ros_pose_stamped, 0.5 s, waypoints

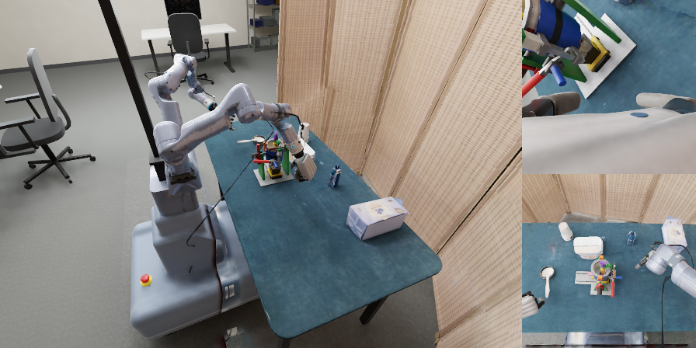R 486 -167 162, -5 71 -70, 65 -51 -56, 57, tips -12 100 121, -24 147 135, -28 82 82, -48 88 81, -64 89 70. L 298 332 155, 54 10 -84, 19 -98 0, 32, tips -17 105 109, -2 132 135, 8 89 66, 27 85 67, 45 85 61. Camera 66 -923 873, 24 73 -65, 95 -32 -1
right_pose: {position: {x: 0.4863, y: -0.1671, z: 0.1621}, orientation: {x: -0.863, y: -0.326, z: -0.111, w: 0.369}}
right_gripper: {position: 0.0567}
right_thumb: {thumb_x: -0.0116, thumb_y: 0.0997, thumb_z: 0.1210}
right_index: {index_x: -0.0242, index_y: 0.1466, index_z: 0.1351}
right_middle: {middle_x: -0.0280, middle_y: 0.0819, middle_z: 0.0820}
right_ring: {ring_x: -0.0479, ring_y: 0.0876, ring_z: 0.0810}
right_little: {little_x: -0.0642, little_y: 0.0894, little_z: 0.0699}
left_pose: {position: {x: 0.2980, y: 0.3322, z: 0.1550}, orientation: {x: -0.954, y: -0.093, z: -0.284, w: 0.026}}
left_gripper: {position: 0.0315}
left_thumb: {thumb_x: -0.0165, thumb_y: 0.1052, thumb_z: 0.1088}
left_index: {index_x: -0.0021, index_y: 0.1321, index_z: 0.1351}
left_middle: {middle_x: 0.0082, middle_y: 0.0887, middle_z: 0.0664}
left_ring: {ring_x: 0.0272, ring_y: 0.0855, ring_z: 0.0672}
left_little: {little_x: 0.0450, little_y: 0.0847, little_z: 0.0608}

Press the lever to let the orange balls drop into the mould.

finished: true
